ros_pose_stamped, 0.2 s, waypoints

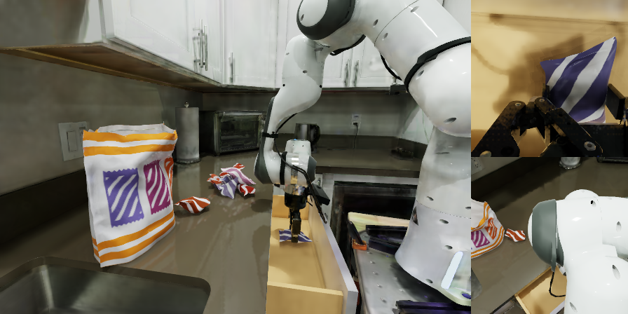R 310 -246 -139, -1 0 -100, -23 97 0, 64. Camera 237 528 308, 35 -91 -21, -93 -36 1
pose: {position: {x: 0.3102, y: -0.2459, z: -0.1389}, orientation: {x: 0.117, y: -0.993, z: -0.001, w: 0.004}}
gripper: {position: 0.0635}

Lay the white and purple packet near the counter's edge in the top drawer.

pose: {position: {x: 0.3106, y: -0.2506, z: -0.1549}, orientation: {x: 0.114, y: -0.993, z: 0.004, w: 0.000}}
gripper: {position: 0.0234}
